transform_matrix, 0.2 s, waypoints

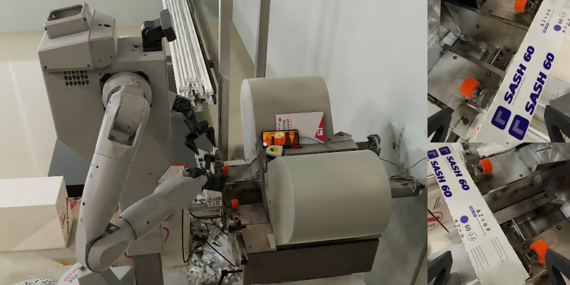R 292 -21 146, 39 65 -65, 88 -46 7, 89. L 297 225 138, 39 -63 -67, -88 -46 -7, 89. Camera 68 -1468 1340, 13 82 -56, 99 -15 0
right matrix: 0.259 0.884 0.389 0.292 0.602 -0.463 0.651 -0.021 0.755 0.066 -0.652 0.146; gripper: 0.089
left matrix: 0.262 -0.885 0.386 0.297 -0.621 -0.460 -0.634 0.225 0.739 -0.074 -0.670 0.138; gripper: 0.089

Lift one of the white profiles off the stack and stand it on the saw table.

right matrix: 0.143 0.971 0.192 0.291 0.712 -0.236 0.661 -0.013 0.687 0.042 -0.726 0.138
left matrix: 0.135 -0.973 0.189 0.293 -0.725 -0.227 -0.650 0.222 0.675 -0.050 -0.736 0.128
